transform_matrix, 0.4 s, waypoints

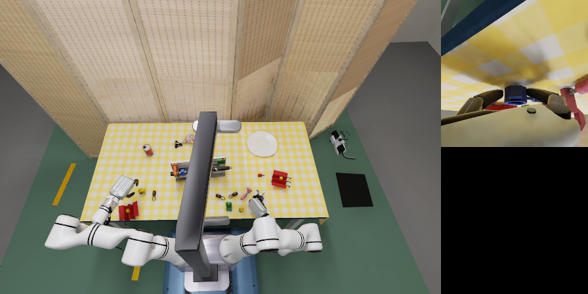R 292 -305 13, 57 -42 -71, 59 81 0, 31, tips -7 73 133, -6 127 140, -14 89 85, -32 88 81, -51 93 79. L 331 373 193, 19 -32 -93, 87 -39 31, 31, tips 13 68 134, 16 123 140, 20 86 84, 37 87 77, 56 94 73. Camera -163 -44 1365, 53 -3 -85, -5 -100 1
right matrix: -0.571 0.590 0.571 0.292 0.415 0.807 -0.419 -0.305 -0.708 -0.002 -0.706 0.013; gripper: 0.031; thumb: -0.007 0.073 0.133; index: -0.006 0.127 0.140; middle: -0.014 0.089 0.085; ring: -0.032 0.088 0.081; little: -0.051 0.093 0.079
left matrix: 0.460 0.868 0.188 0.331 0.863 -0.388 -0.323 0.373 -0.208 0.311 -0.927 0.193; gripper: 0.031; thumb: 0.013 0.068 0.134; index: 0.016 0.123 0.140; middle: 0.020 0.086 0.084; ring: 0.037 0.087 0.077; little: 0.056 0.094 0.073

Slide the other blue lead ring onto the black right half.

right matrix: -0.571 0.587 0.574 0.291 0.414 0.810 -0.416 -0.304 -0.709 0.000 -0.705 0.011; gripper: 0.000; thumb: -0.007 0.080 0.131; index: -0.005 0.120 0.138
left matrix: 0.456 0.869 0.191 0.331 0.865 -0.382 -0.326 0.373 -0.211 0.314 -0.926 0.193; gripper: 0.037; thumb: 0.013 0.070 0.134; index: 0.016 0.122 0.140
